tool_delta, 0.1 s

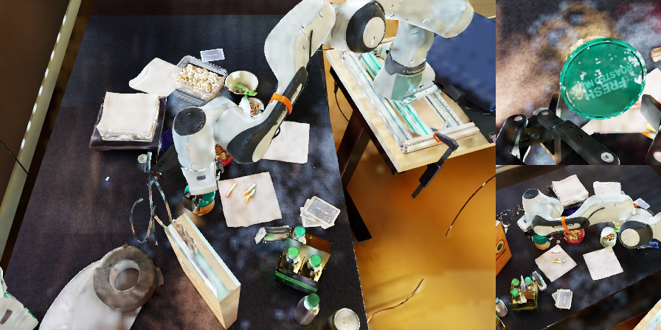R -111 954 510, 0 100 0, 53 0 85, 88. Camera 1016, 1 84 54, 100 -1 0

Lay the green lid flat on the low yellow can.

R500502479500500506500
